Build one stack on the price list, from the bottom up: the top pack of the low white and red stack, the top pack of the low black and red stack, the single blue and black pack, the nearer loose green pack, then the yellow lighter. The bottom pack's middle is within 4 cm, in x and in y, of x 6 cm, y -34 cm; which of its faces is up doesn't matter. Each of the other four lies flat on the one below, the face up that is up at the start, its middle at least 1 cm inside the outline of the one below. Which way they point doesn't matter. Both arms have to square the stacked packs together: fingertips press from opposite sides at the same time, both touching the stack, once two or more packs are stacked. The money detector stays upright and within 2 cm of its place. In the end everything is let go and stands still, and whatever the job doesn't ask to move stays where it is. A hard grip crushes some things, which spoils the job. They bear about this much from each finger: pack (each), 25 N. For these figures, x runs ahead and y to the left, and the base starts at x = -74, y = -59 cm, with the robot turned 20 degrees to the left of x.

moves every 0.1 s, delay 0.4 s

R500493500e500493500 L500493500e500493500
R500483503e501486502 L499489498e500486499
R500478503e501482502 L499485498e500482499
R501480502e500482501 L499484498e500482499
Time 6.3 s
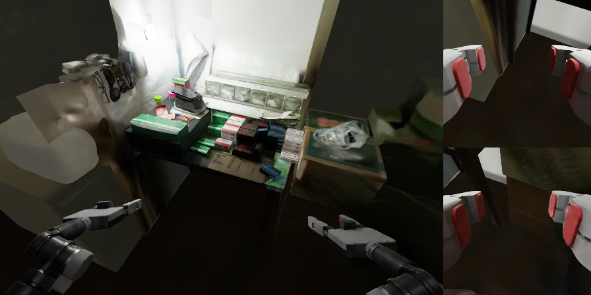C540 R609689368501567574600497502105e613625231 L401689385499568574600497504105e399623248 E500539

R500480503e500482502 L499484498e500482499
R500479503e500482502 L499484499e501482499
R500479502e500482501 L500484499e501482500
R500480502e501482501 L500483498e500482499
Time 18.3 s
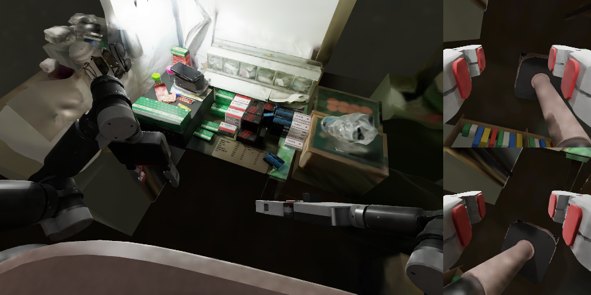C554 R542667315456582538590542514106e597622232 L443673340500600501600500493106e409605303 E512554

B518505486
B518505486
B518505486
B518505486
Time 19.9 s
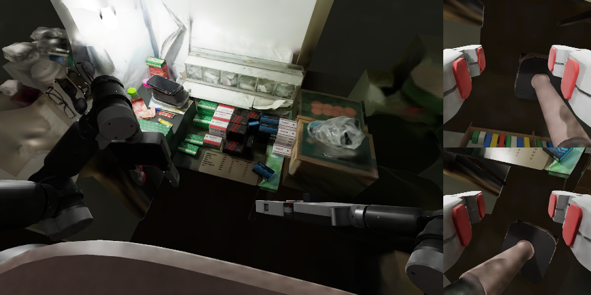C555 R545666312456582538590542514106e600621228 L446672337500600501600500492106e412603300 E512554

B518503486
B519503486
B519503486
B519504486
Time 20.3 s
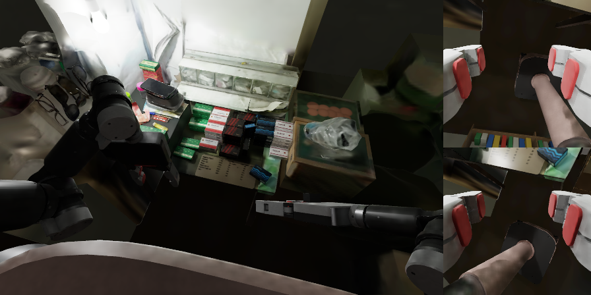C555 R548670309457582538590542512106e601625225 L448676335500600501600500491106e414607299 E512554

B519504487
B519504487
B519503486
B519503486
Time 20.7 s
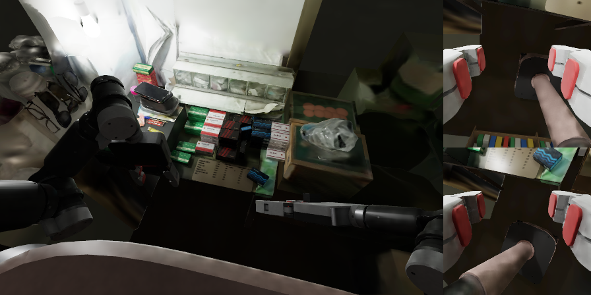C555 R549668313457582538590542513106e602623229 L449674339500600501600500491106e415606303 E512554

B519503486
B519503486
B519503487
B519503487
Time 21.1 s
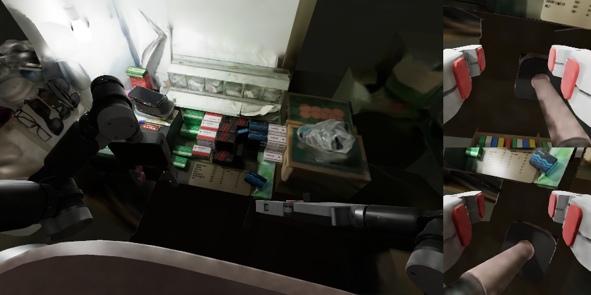C554 R545667312456582538590542514106e600622229 L445673336500600501600500493106e412604299 E512554

B519503487
B519503486
B519503486
B519504486
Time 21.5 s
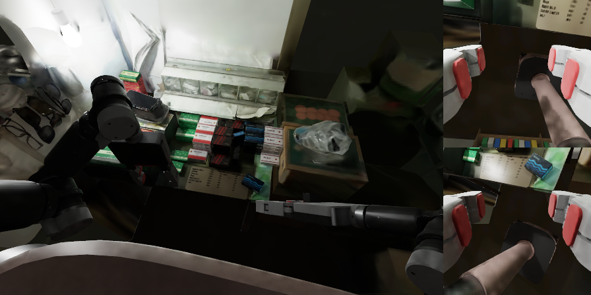C554 R544664312457582538590542513106e598619228 L445670338500600501600500492106e411602301 E512554

B519504486
B519504486
B519503486
B519503486
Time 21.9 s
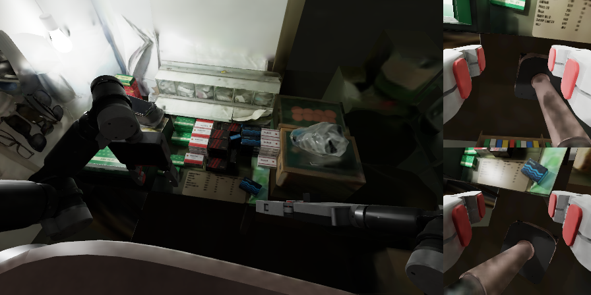C555 R543667311457582538590542513106e598622227 L444673336500600501600500492106e410604300 E512554

B519503487
B519503487
B519503487
B519503486
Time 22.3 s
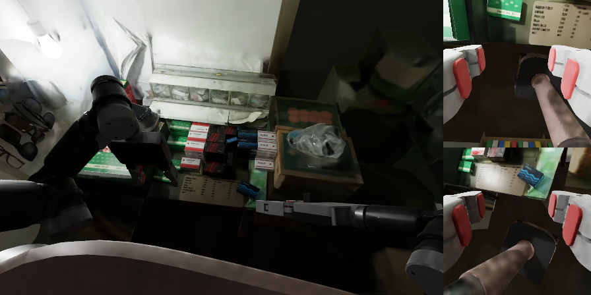C555 R545667312457582538590542513106e599622228 L445673336500600501600500492106e411605300 E512554

B519504486
B518504486
B519504486
B519503486
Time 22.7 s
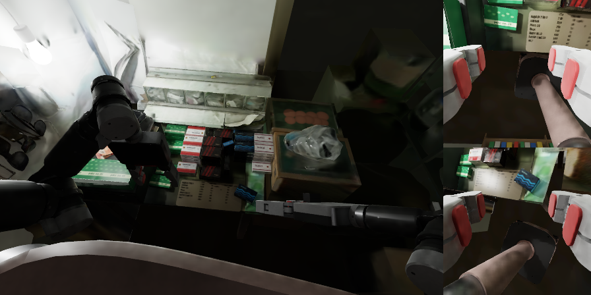C555 R543669310457582538590542513106e597624226 L444675335500600501600500492106e410607299 E512554

B519503486
B519503486
B519503487
B519504486
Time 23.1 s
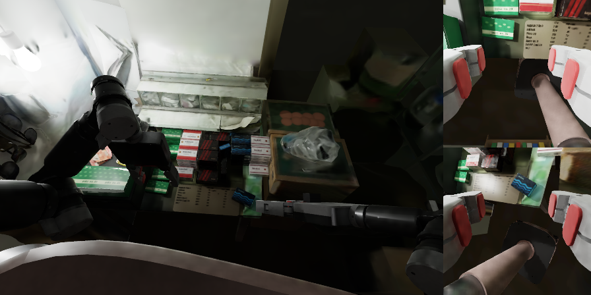C555 R545664308456582537590542514106e601619225 L446670332500600501600500493106e412601295 E512554

B519504486
B519504486
B519503486
B519503486
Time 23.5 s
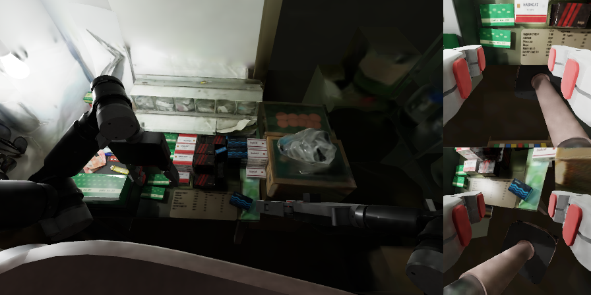C555 R543668311456582538590542514106e597622227 L443674335500600501600500492106e410605299 E512554

B519503487
B519503487
B519504487
B519504486
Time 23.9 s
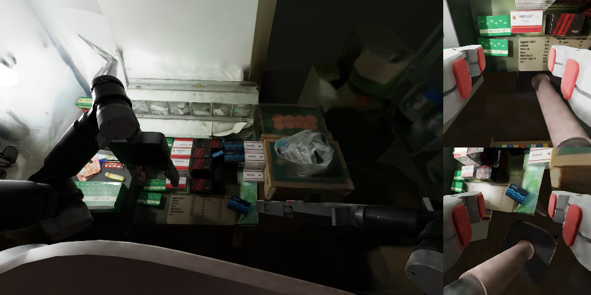C555 R545668308457582538590542513106e599623224 L446674334500600501600500492106e412606297 E512554

B519504486
B519503486
B519503486
B519503486
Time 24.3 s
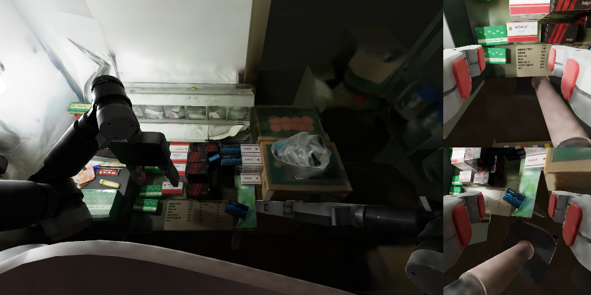C555 R548668313457582539590542512106e600623228 L449674339500600501600500490106e414605304 E512554

B514503490
B509502494
hold
hold
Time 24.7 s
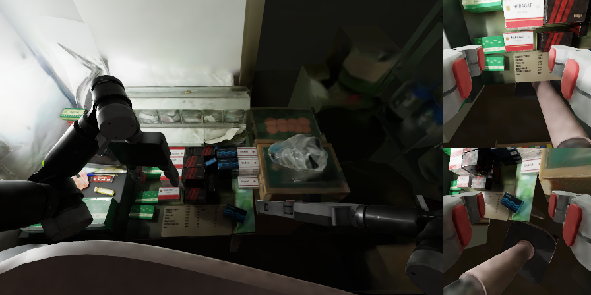C555 R543667311456582538590542514106e598622228 L444673335500600501600500493106e410604298 E512554

hold
hold
hold
L498508499499499500500
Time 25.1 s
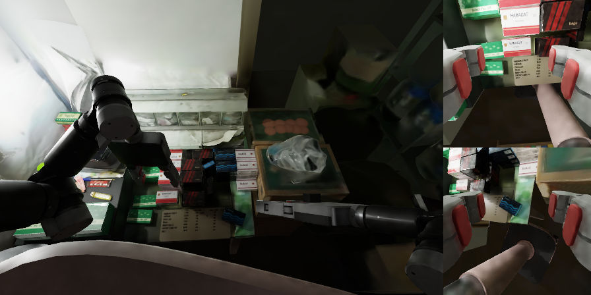C556 R544668307456582538590542514106e599623223 L445674331500600501600500492106e411606295 E512554

L497517498499498500500
L493534496500495500500
L491548495500493500500
L491548494499495500500
L494541495
L497529497
